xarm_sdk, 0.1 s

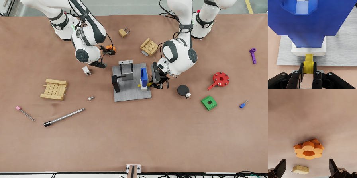R 201 -182 60, -63 17 -76, -27 -96 0, 88. L 466 130 46, 6 -49 -87, -99 -12 0, 22. Camera 827 30 932, -34 -2 -94, 0 100 -2
right.set_servo_cartesian([200.6, -181.9, 60.1, -179.9, 40.5, -15.3])
right.set_gripper_position(845)
left.set_servo_cartesian([466.3, 130.1, 45.8, 179.8, -29.3, -82.8])
left.set_gripper_position(215)

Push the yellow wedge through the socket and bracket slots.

right.set_servo_cartesian([200.6, -181.9, 60.2, -179.9, 40.5, -15.4])
right.set_gripper_position(850)
left.set_gripper_position(497)
